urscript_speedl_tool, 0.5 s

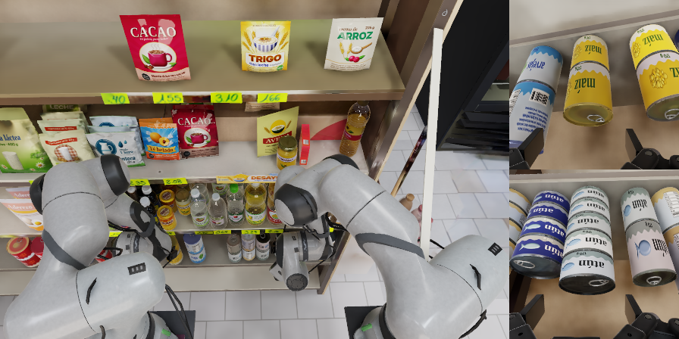R 132 1326 649, 0 67 74, -100 0 0, 88. L -372 1348 628, 10 74 66, -99 -1 16, 88. Camera 872, 0 80 61, 100 0 0

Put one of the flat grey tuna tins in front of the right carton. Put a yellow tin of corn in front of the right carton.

speedl(in_tool([-0.002, -0.001, 0.052, 0.00, 0.02, 0.00]), a=5) # right
rq_move(1) # right
speedl(in_tool([0.001, 0.002, 0.057, 0.00, 0.00, 0.00]), a=5) # left
rq_move(1) # left
